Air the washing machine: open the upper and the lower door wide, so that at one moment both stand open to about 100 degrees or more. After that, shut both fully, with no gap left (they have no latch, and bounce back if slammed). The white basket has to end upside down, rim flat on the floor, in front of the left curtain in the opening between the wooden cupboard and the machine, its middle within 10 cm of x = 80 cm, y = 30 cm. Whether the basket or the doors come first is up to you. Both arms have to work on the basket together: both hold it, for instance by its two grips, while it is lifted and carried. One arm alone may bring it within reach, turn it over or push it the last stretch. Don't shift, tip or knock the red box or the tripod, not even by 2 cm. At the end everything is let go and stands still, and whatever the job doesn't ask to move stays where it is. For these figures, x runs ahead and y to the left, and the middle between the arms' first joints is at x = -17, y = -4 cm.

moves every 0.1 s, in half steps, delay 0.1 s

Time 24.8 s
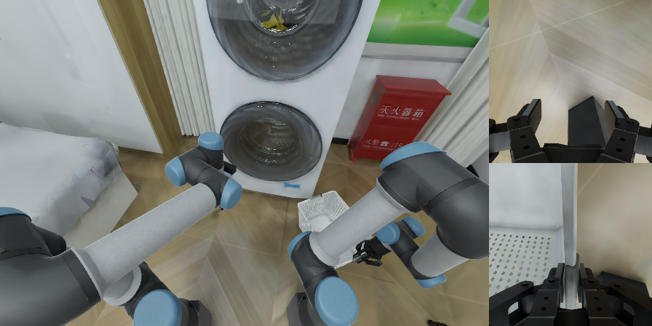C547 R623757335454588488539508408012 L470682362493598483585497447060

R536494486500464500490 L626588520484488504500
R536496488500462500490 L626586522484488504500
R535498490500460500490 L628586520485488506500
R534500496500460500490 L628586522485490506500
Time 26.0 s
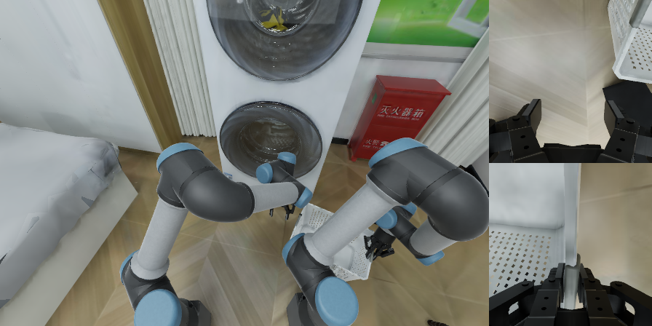C547 R638757337472588461589509456012 L538729373492589454594492468060

R507506531500468500490 L600572514486492503500
R503504524500478500490 L570550511491494504500
R504504518500486500490 L551536507494496501500
R504502507500494498490 L523518501
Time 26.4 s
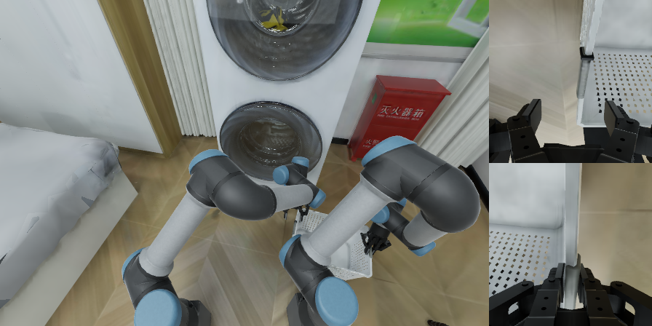C547 R639757342480588457596509473012 L555740376492585448596492474060

R503502505 L510510500
L502504500
hold
hold
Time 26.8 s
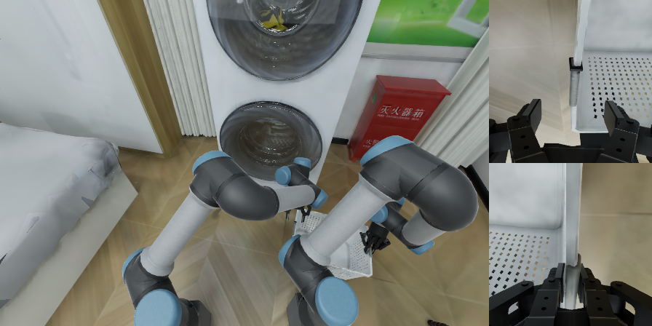C547 R639758343481588457596508474012 L557741376493585447596492474060

hold
hold
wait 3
L499506496500500500479
L499512494500500500479
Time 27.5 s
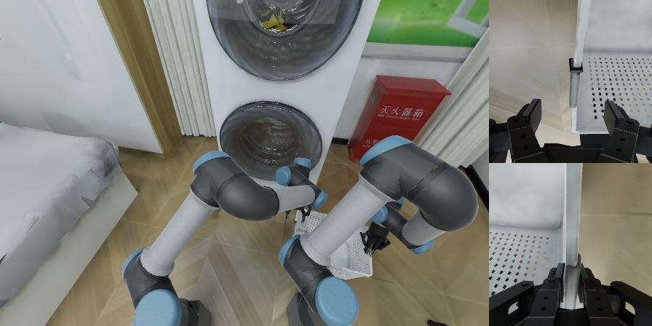C547 R639758343481588457596508474012 L557742376493585447596492474059

L499526486500500500480
L498538482498502502494
L496552474
L496558472500504500500
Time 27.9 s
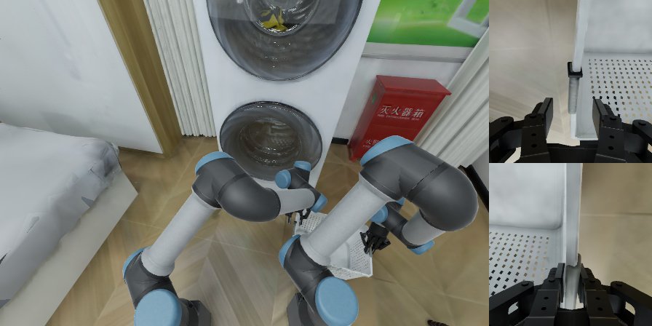C547 R639758343481588457596508474012 L557746374492585447596492473038

L496556472
L497550476
L496536482
L495526487
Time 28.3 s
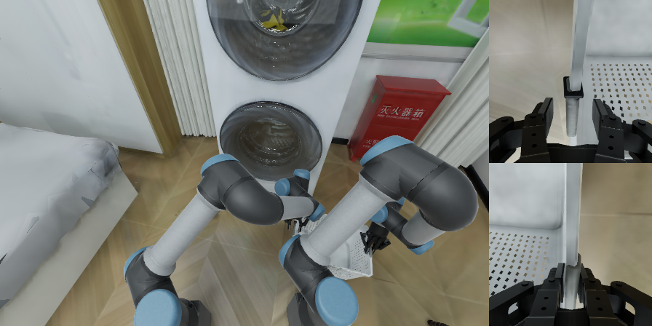C547 R639758343481588457596508474012 L557755370492585448596492472038

L496512493
L495508495
L497502497
L497502497
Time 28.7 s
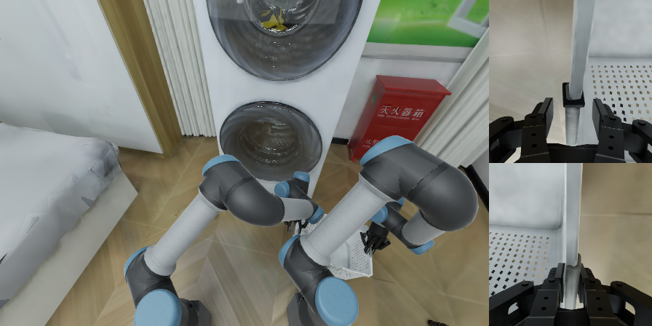C547 R639758343481588457596508474012 L556758369492585448596492472038

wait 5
R500498500 L498500500500502500462
R502498500 L498498500500502500462
R502498500 L498498500500500500464
R502496498 L500496502500500500478
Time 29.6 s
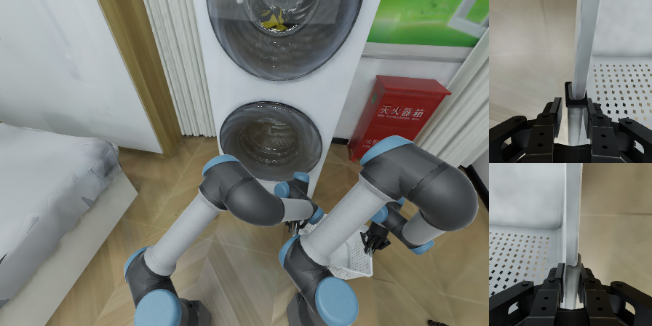C547 R639758343481588457596508474012 L556758368491585447595492471011

R502496498 L498496502500500502489
R502494498 L498494502500500500489
R502488498 L498490502500500500489
R502480498 L498482502
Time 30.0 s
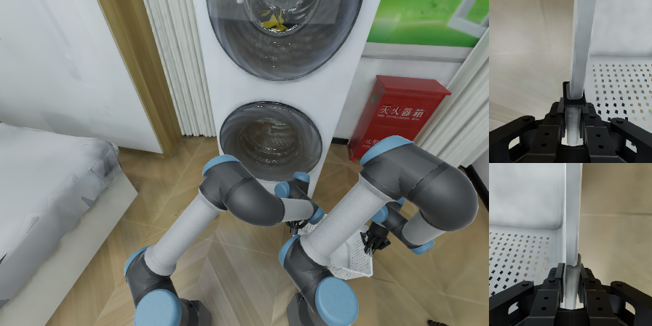C547 R639757343481588457596508474012 L556758368491584447596492472011

R502462500 L499462504
R502446500 L499444504
R502444498 L499442504
R502452498 L499450504
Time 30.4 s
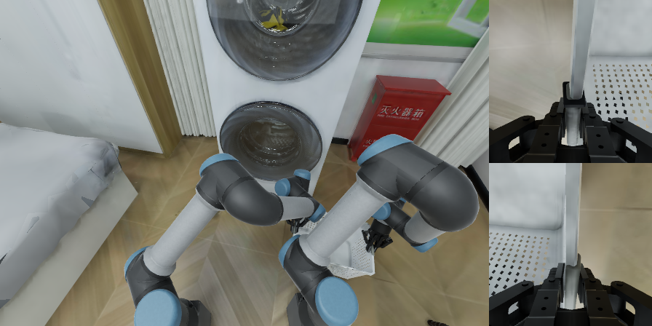C547 R639750343481588457596508474012 L556750368491584447596492472011

R502472498 L499472504
R502486500 L499484504
R502496500 L501494504
R502496500 L499494504
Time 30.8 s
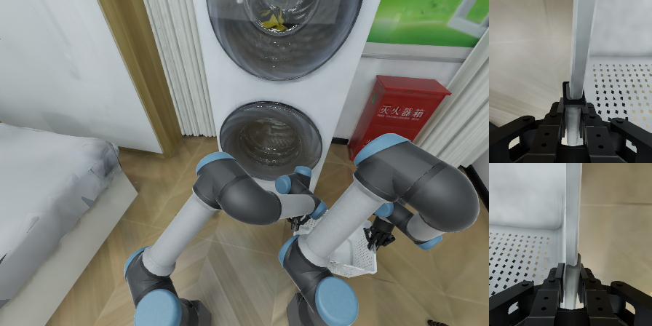C547 R639747343481588457596508474012 L556747368491584447596492472011

R502496498 L498496502
R502496498
hold
hold
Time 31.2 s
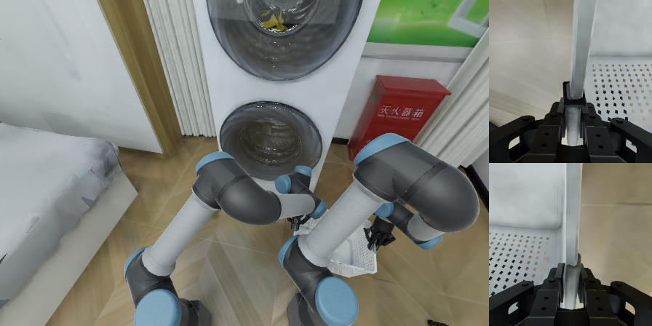C547 R639747343481588457596508474012 L556747368491584447595492471011

hold
R486496503502498500490 L486496501502498502490
R473494508504496501490 L473492500506496501490
R441490520512492499490 L436486498512492499490
R420488529516488498490 L413480495516488498490
R390484540522484497490 L379474493522484497490
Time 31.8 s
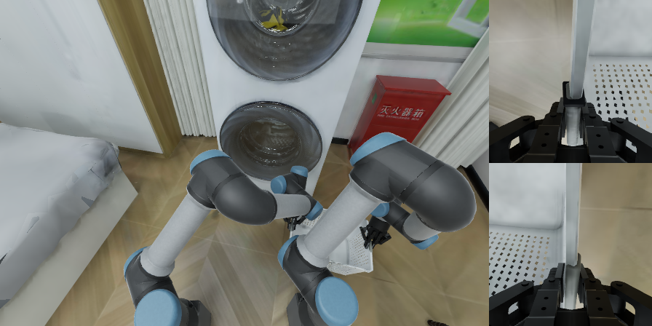C547 R633746345483590460597509477012 L549745368493587451596493474011

R377482547524480499490 L367472492524480499490
R366480549526480498490 L357474492526480498490
R368480551526480498490 L358476491526480498490
R368480551526480498490 L361478493528480496490
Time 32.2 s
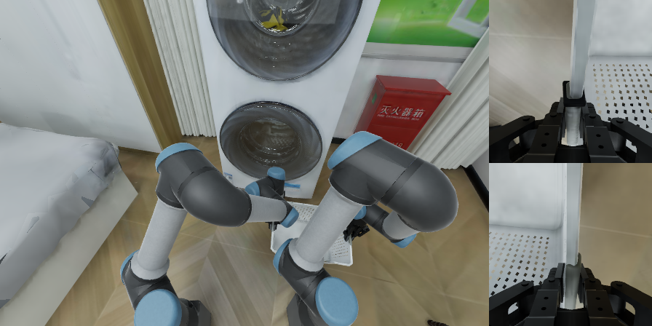C547 R611743354488595473599510490012 L525741367499593464599495484011

R366480551526480498490 L363478493528480498490
R366480551526480498490 L363482494526480498490
R366478549526480498490 L365484492526480498490
R366478549526480498490 L367486494526480496490
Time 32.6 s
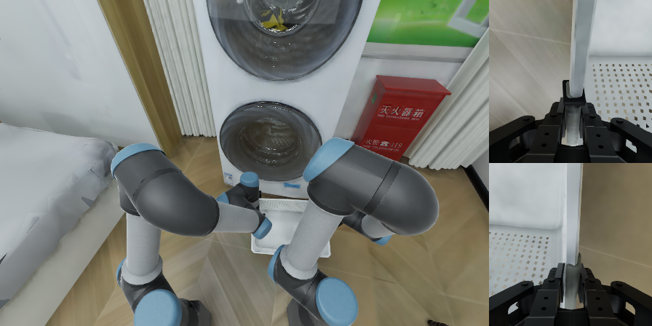C547 R587739364492599488600509504012 L500737365504598481600495496011

R364478552526480496490 L367486494526480498490
R366482549526482498490 L370492497526482498490
R365484545528484498490 L370498499528484498490
R368496532531490499490 L371512509530490497490
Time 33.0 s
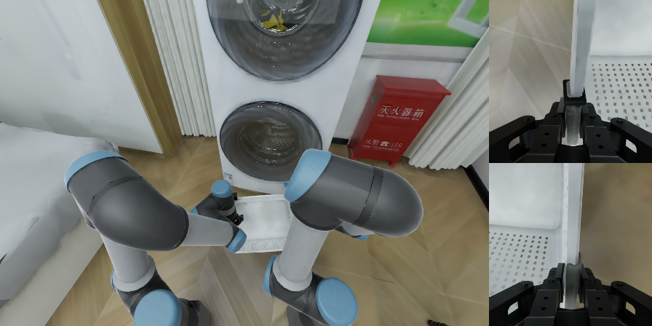C547 R563736373494600504598506517012 L476735364507600498600494507011

R368506524532496497490 L370524515533494499490
R371526509534504498490 L370540526535502500490
R371536501535508500490 L369550530537508500490
R372548495537510502490 L369558536539512499490
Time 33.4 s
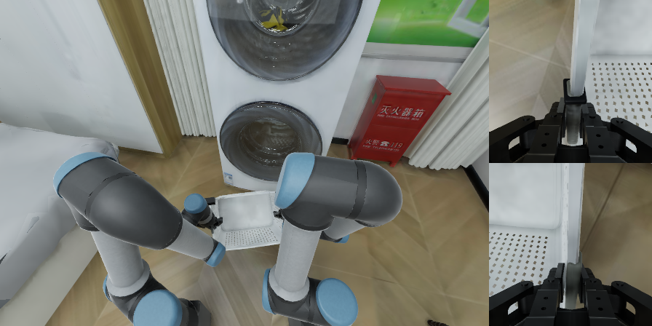C547 R539737378495597525598500519012 L453740368508598519599491507011

R372550495537510502490 L369558538539512499490
R372556495537512500490 L370560540539512501490
R372558495537512500490 L370558542539512501490
R370560499537512500490 L371558546539512501490
